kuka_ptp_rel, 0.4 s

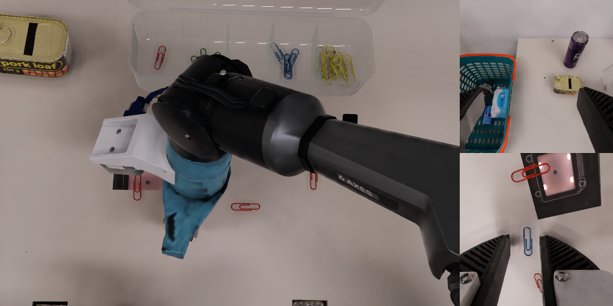R joints 51 105 -66 4 56 -24, 191 -20 16, -5 3 -100, 96 -26 -6, 28. L joints -1 42 -69 0 68 0, 213 290 338, 80 0 -60, 1 -100 2, 94. Camera 7 -11 699, 34 -7 -94, -1 -100 7

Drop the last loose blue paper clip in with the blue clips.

R: PTP_REL {A1 0.16, A2 0.51, A3 0.71, A4 -0.27, A5 -1.30, A6 0.50}
R: GRIP(22.9)
